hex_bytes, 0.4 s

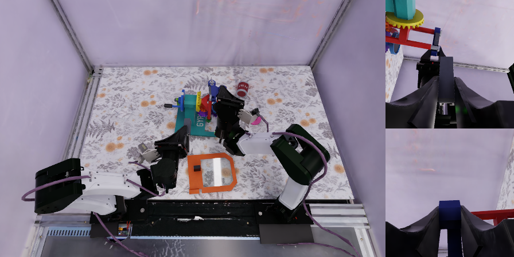R 110 737 607, 27 1 96, -2 100 -1, 24. L -41 727 425, 7 0 100, -20 -98 1, 18. Camera 965, -1 86 51, 100 1 0

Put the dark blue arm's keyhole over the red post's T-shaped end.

7F18067EF8408147FCFFF800800800800800800FFF
